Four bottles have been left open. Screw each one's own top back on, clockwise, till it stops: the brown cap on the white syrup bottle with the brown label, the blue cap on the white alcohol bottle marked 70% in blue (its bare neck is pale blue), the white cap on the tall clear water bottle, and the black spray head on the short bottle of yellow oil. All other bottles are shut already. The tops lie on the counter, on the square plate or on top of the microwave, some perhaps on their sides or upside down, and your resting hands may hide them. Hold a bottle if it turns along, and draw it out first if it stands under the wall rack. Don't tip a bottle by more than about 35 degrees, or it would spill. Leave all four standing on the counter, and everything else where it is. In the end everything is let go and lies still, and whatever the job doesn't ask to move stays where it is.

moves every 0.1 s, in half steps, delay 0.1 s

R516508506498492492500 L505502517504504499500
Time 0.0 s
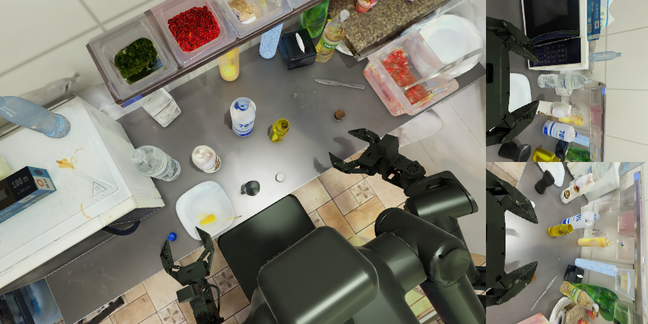C581 R574707303443560556570500572094e635662188 L450705234462525589592499540095e513654107

R533514514498486486500 L511504534506508500500
R573522534497470466491e593448593 L524506574513518501500e417566506
R599528546493454450491e614418633 L534508605517526502500e387590520
R599530563488446441485 L545506623520534505500
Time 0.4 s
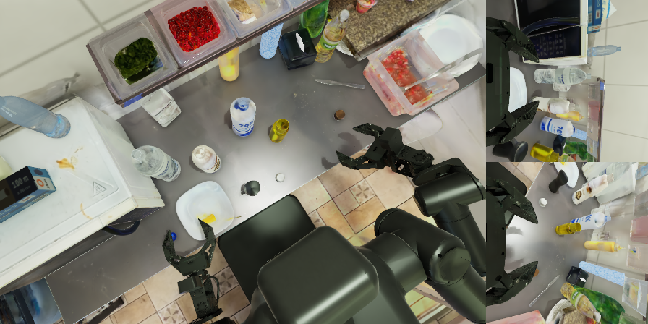C581 R583711306445571544557493582092e644657199 L453706243469520593595497532095e505662109

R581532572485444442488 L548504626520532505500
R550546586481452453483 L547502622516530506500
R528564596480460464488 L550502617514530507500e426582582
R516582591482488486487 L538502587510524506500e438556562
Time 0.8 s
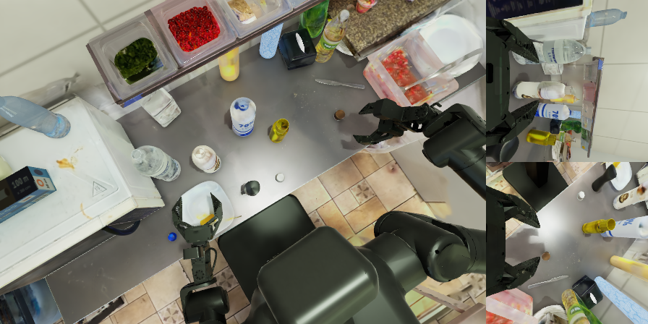C581 R598720321463591518522490597074e658642234 L463708267490508599599498510095e491681120

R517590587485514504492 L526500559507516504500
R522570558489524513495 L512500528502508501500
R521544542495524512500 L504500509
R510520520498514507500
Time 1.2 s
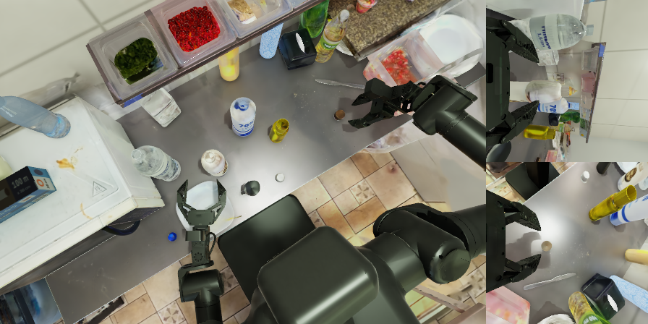C581 R601735335461591513530500596064e655640255 L467708277499504600600500501095e483688129

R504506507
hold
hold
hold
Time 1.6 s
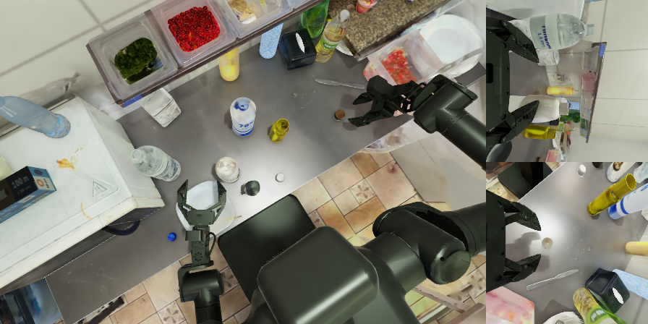C581 R602736337460591514533501594064e654640256 L467708277500504600600500500095e483688129

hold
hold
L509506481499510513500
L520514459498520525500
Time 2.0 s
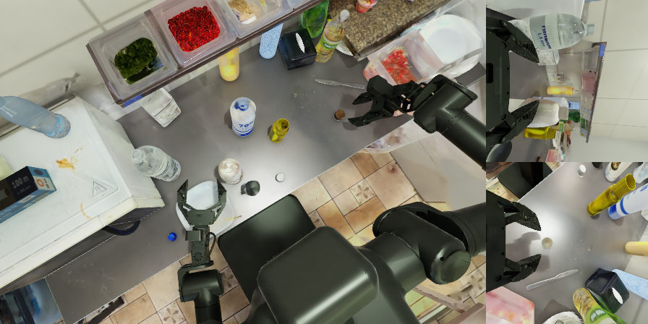C581 R602736337460591514533501594064e654640256 L468708276501504600600501499095e482687128

L551516443501534518500
L583508439502546506500
L577500463497538488500
L561496488491524475500
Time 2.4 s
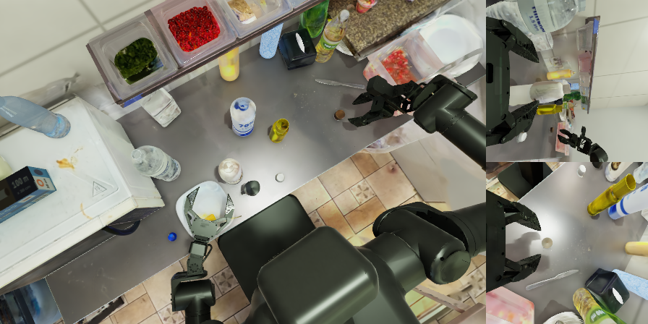C581 R602736337460591513533501594064e654640256 L480709267526503596596509474095e474682123

L537494499493512483500
L513494501
hold
hold
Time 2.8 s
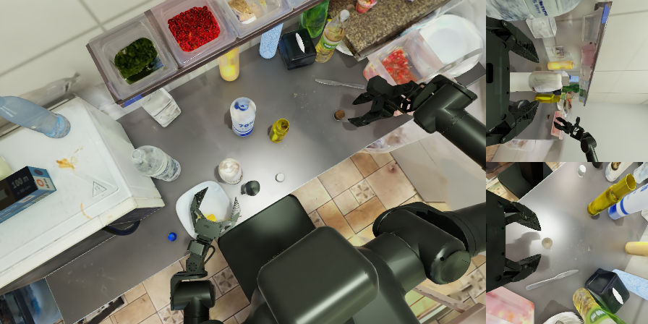C581 R602736337460591513533501594064e654640256 L486708266534504594594500466095e472681123

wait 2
R496510501 L503500510
R490520503 L505502517
R483540507 L514502536
R478554510 L518504551
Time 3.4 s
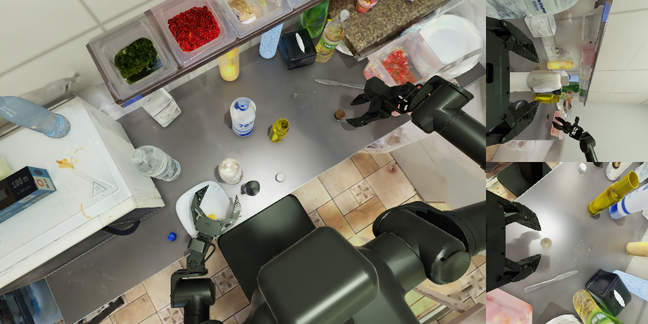C581 R601739337460591514533501594064e653640258 L487708268534504594594500466095e472683125

R482552509 L522500560
R486542508 L521498563
R492524508 L518500551
R497512505 L513500540
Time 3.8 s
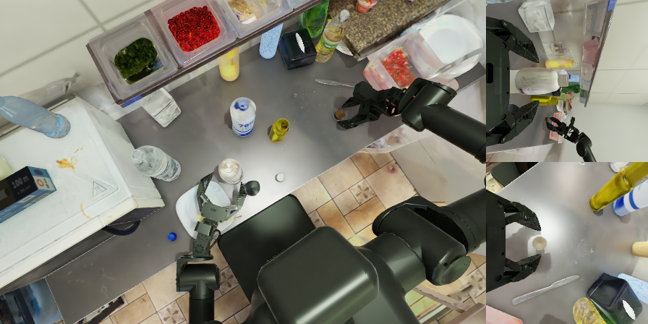C581 R597750338460591513533501594064e650638266 L491708281534504594594500466095e473690134

R499504504502500499483 L509502525
R501502502502502499483 L504500514
R501502502500502500466 L502502506500498500492
R498500501500500500474 L501502504500498500492
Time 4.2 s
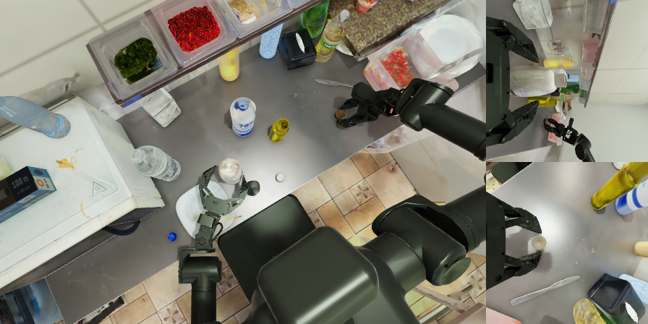C581 R597750339460591514534501594044e649638268 L492708284534504594594500466094e474692137

R499500502500500500483 L502504501500500500469
R501500502500500500489 L501504502500500500472
R501486502500500500489 L501502502500500500479
R501472502500500500489 L502500501500500500490
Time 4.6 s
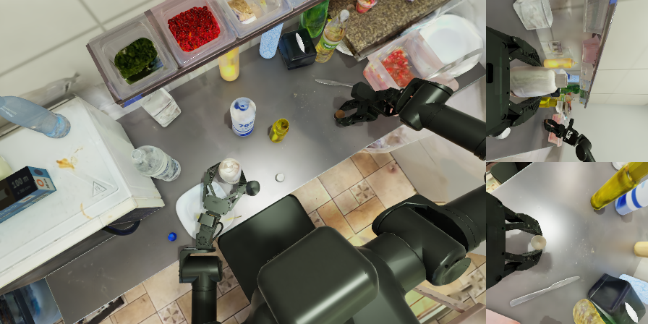C581 R597750339460591513533501594038e649638267 L492709284534504594594500466074e474692137

R482448478495488503490 L502500499500500500490
R467434453490478503490 L500500500500500500490
R444452422483460505490
R428474393474444505490
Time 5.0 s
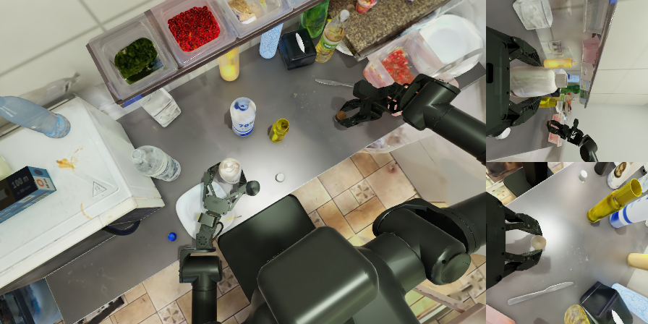C581 R592741332458591503521507597038e651638264 L492709284534504594594500466074e474692137

R424482384472438503490
R418478385470438506490
R412468395471440508490
R409458406475442509490
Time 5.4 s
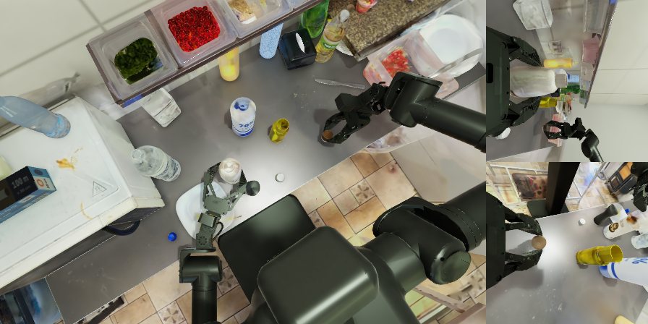C581 R576735309459586468479526594038e646631274 L492709284534504594594500466074e474692137

R405444424480446510490
R401438431482448511490
R393430448491450513490
R389426457495452512490
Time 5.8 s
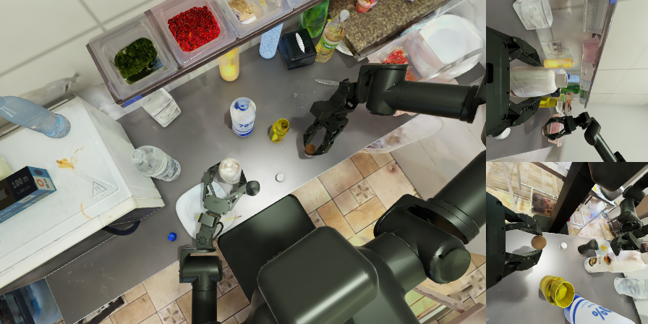C581 R554721293471576441441534573038e629620291 L492709284534504594594500466074e474692137

R386424462499456513490
R383424465504456514490
R382424469509458512490
R379424472514460513490
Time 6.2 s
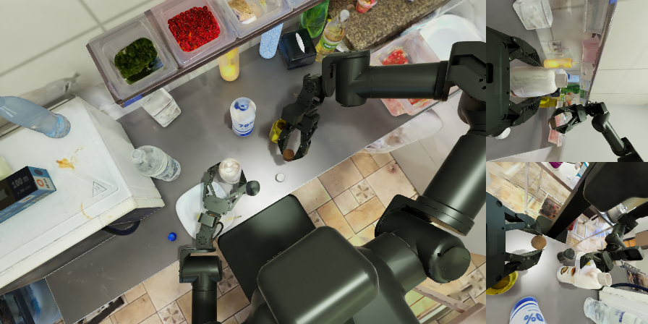C581 R534708286482574435422529555038e613613299 L492709284534504594594500466074e474692137

R382422475520464513490
R380418478526464514490
R383416479533468516490
R383416479538470517490
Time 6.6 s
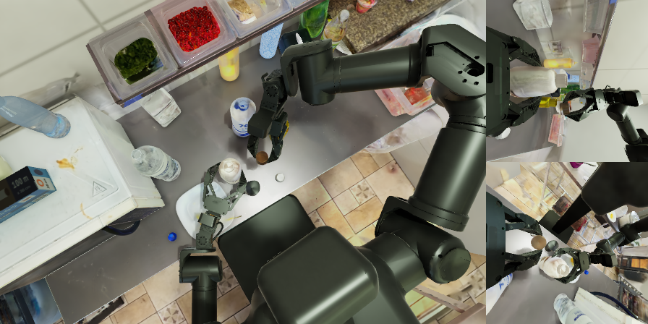C581 R511693282490582444408514537038e595604302 L492709284534504594594500466074e474692137

R415436483530478513490
R438454485522484511490
R472478495509492504490
R488490495
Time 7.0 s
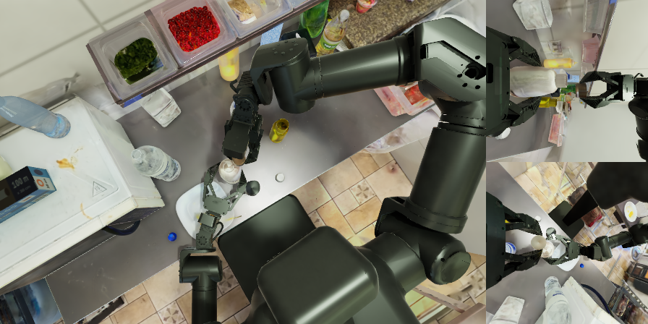C581 R496683279490590458403501526038e584595300 L492709284534504594594500466074e474692137

hold
hold
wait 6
R493504496
R483508492
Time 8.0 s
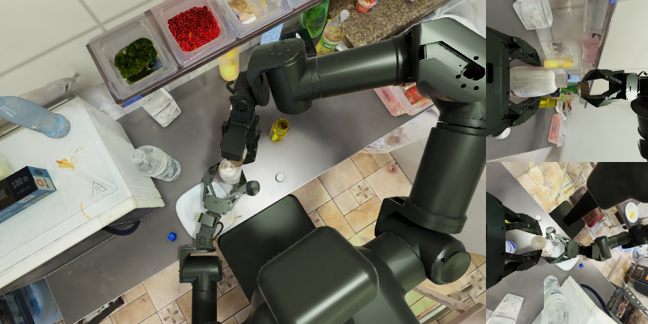C581 R495682279490590459403501525038e582595300 L492709284534504594594500466074e474692137

R471520485
R464528481
R477532485
R492532494
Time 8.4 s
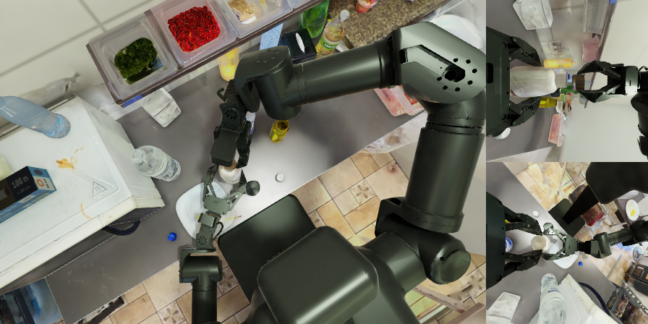C581 R489686276490590459403500525038e577596300 L492709284534504594594500466074e474692137

R501532502
R504534501
R504528501
R504522501
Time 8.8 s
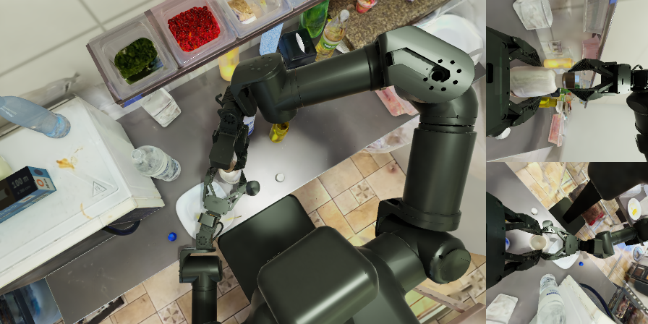C581 R488691276489590459403500525038e575599301 L492709284534504594594500466074e474692137

R504512501
R504508501
R504506501
R504506501
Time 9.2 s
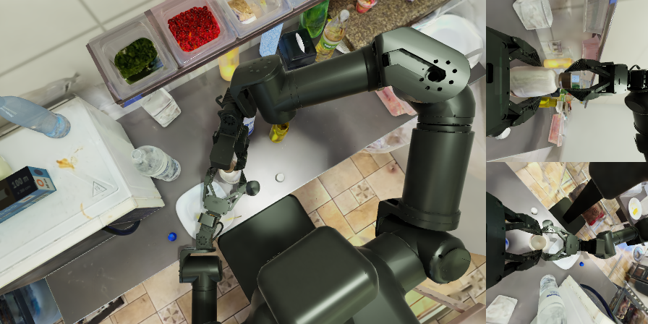C581 R488692276490590459403500525038e575599301 L492709284534504594594500466074e474692137

R504506501
R504504501
R504504501
R502504501
R502502501
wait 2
R502504501500504500490
R502508501500508500490
R501508502500548500490
R498508501500588500490
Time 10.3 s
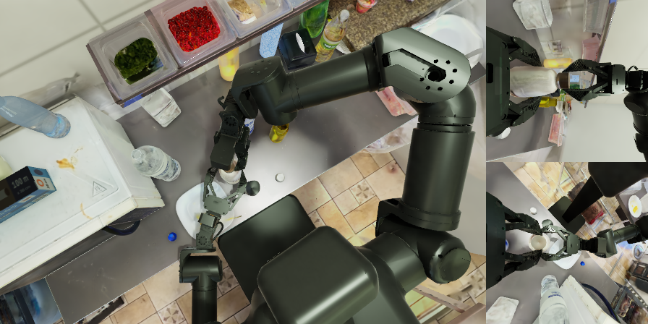C581 R488694276486590459406501534038e576599301 L492709284534504594594500466074e474692138

R501502502504598501490
R502502501504598499490
R504500501502592499490
R504500499502586499490
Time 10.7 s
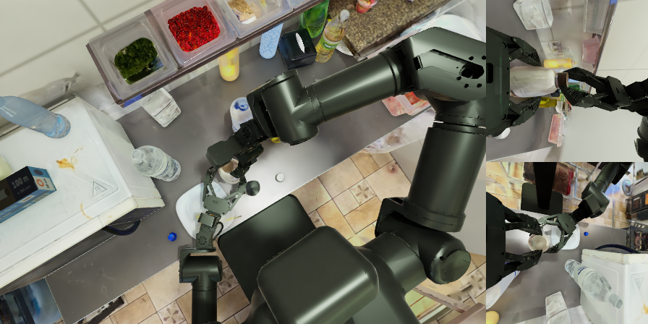C581 R487694277461590481458501591038e583597301 L492709284534504594594500466074e474692138

R501500498500582500490
R502502499501554498490
R504502499499560498490
R502502499500588500490
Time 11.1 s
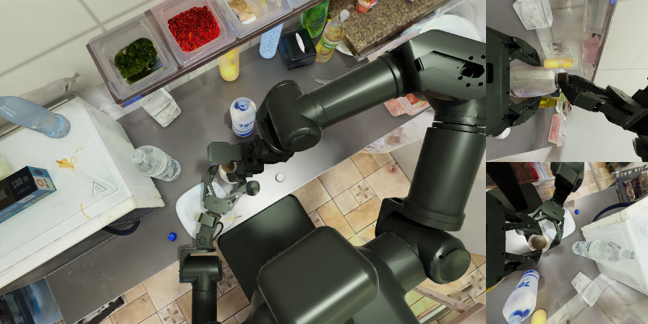C581 R488694277457590500501500600038e583599301 L492709284534504594594500466074e474692138

R504502499500600500490
R504502499499598498490
R503502495499594498490
R501500496500592500490
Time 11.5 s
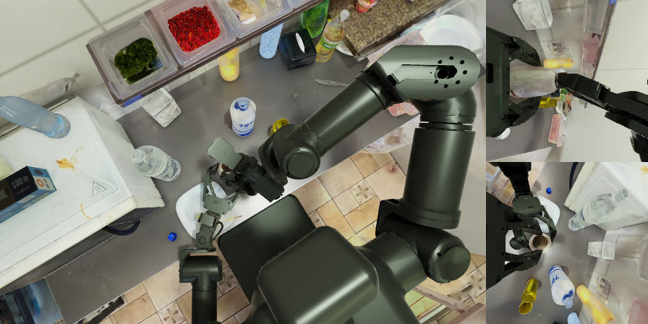C581 R488695278468591528566501575038e576603302 L492708284534504594594500466074e474692138

R501500496500590500490
R502502491498568499490
R499500490498546499490
R498500492500522500525e462492483
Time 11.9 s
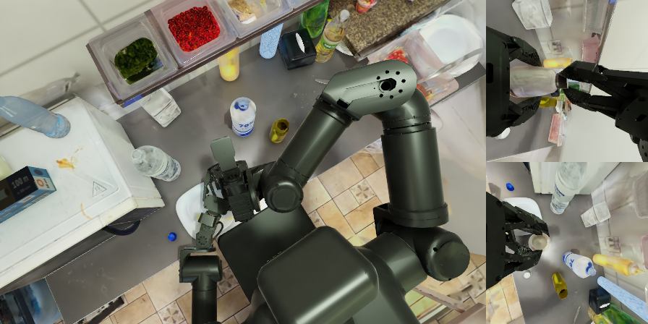C581 R489695278487590541596501528039e560609300 L492708284534504594594500466074e474692138

R498500492500506500525e482486488
R498494499500484500520
R500492500499470498508
R503490503500446500500
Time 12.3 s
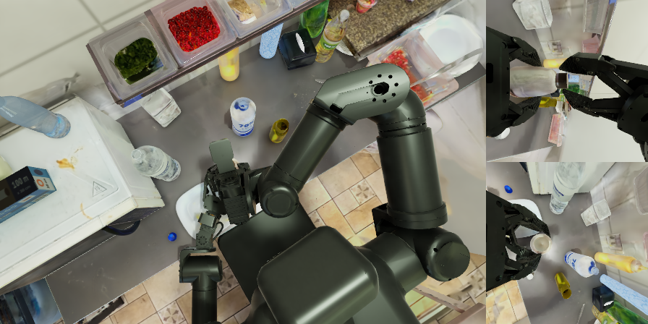C581 R488695277486591539594500533061e561607300 L492708284534503594594500466074e474692138

R501490504501424502500
R507490511502418499500
R506490513502418499500
R502488516502412501500
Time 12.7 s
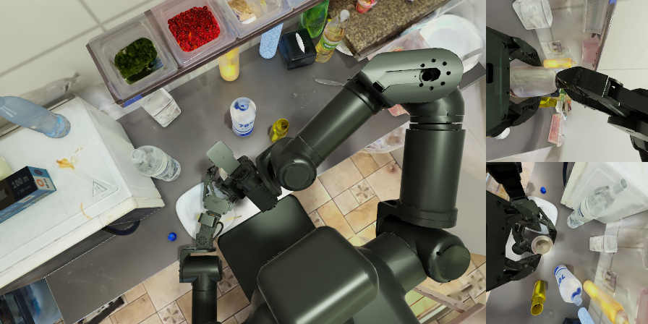C581 R488695275467591525563501577061e575603302 L492708284534503594594500466074e474692138

R499488519503408503500
R495486520503412503500
R493486519503416503500
R492486510502440501492
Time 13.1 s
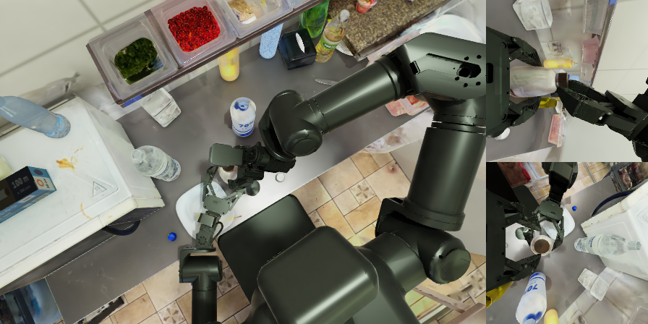C581 R489696275458591498499502600062e584599301 L492708284533504594594500466074e474692138

R491488506502466501492
R492490500501484502465
R494490500501496502469
R494492502501510504478
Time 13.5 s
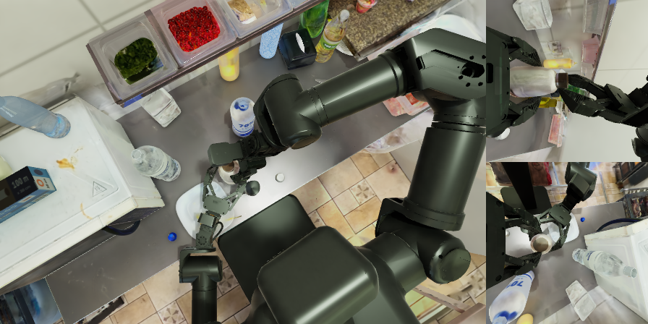C581 R489695277460591490477501597043e584599301 L492708284534504594594500466074e474692138

R494494493501518502490
R494496493499542502490
R493498496499562502490
R495498497501578502490
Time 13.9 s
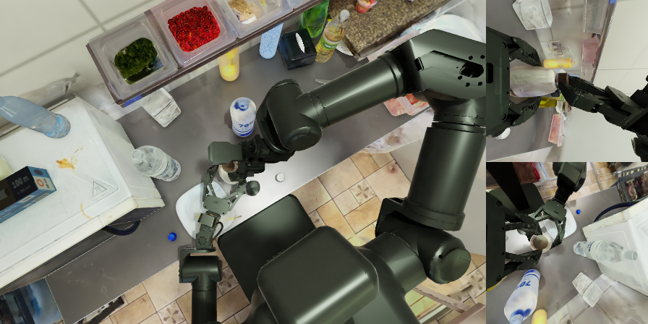C581 R488695277458591500500500600038e584599302 L492708284534504594594500466074e474692138

R498496499500588500490
R498496499500586500490
R499498498501582502490
R498498499501576502490e436534502
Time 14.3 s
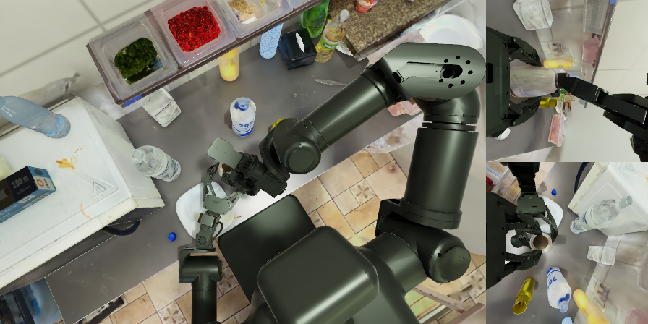C581 R489695277466591524558500581038e579602302 L492708284534504594594500466074e474692138

R498498499500574500490
R496496501502556499490
R495496503502536499490 L504500499
R495496505500518500528 L504502499500502500522
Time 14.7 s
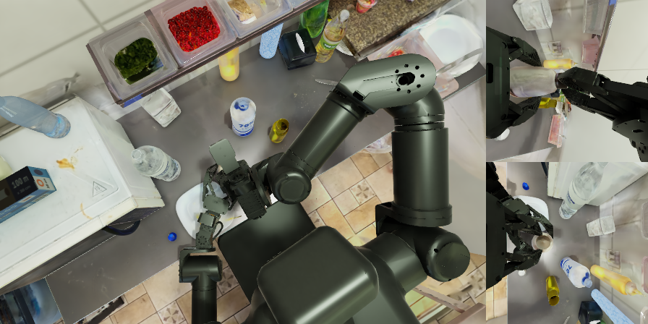C581 R489695277480591537588500548036e566607302 L492708285533504594594500467074e474692138

R495496505501508502528e490486494 L504500499500502500522
R497494505501502502523e497484495 L502500499500500500518
R500494500502500499509 L496498501500498500509
hold
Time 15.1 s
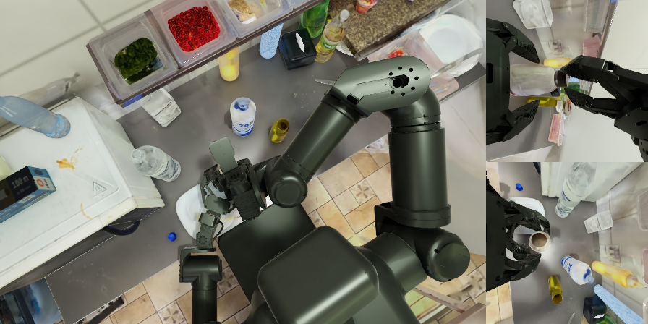C581 R488695278481591538590501543062e564607301 L493709284534504594594500466094e474692138

hold
hold
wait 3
R498484501 L494498485
R500470500 L490498472
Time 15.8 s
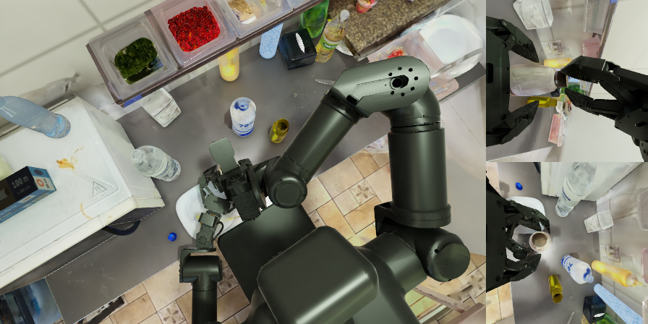C581 R489694277482591538590500543063e564606301 L492709284534504594594500466095e474692137

R487448514502500508500 L481500443
R478432527504498514500 L475500422
R451454567513498532505 L481524412496516518500
R428486602519496549505 L492546409495532535500
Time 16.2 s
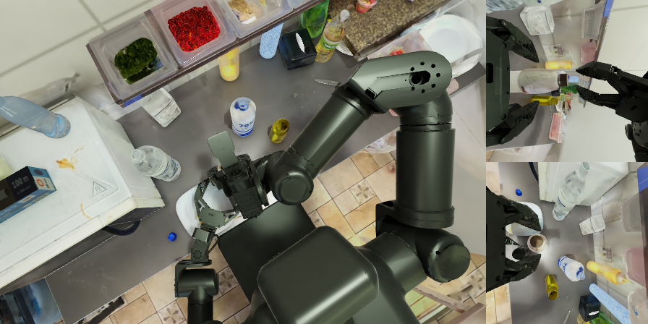C581 R484684281473587541589507544063e569603301 L489708272535504593593501464095e471686129

R441510619522492550510 L500570413491550552493
R452510622522488550507 L508588415487562561493
R467498627526478553511 L493580403486568557488
R484494626532470551508 L480568387484566550491
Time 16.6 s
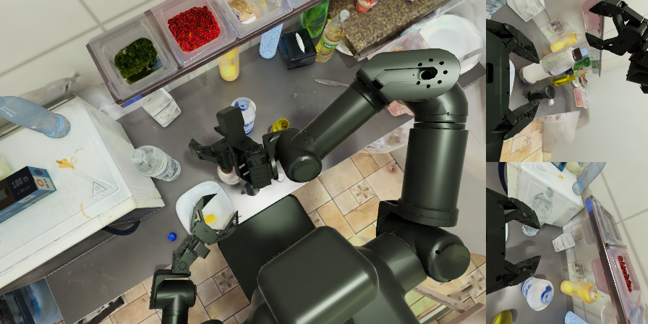C581 R468679303436561548575533558072e581608304 L491722253563527573568527432090e454675126

R517496611532468541510 L462556380481554536489
R538500597532466535507 L455544375475542523492
R566510576532464527510 L433538379467516507488
R585524564532464520507 L418532387462496496490
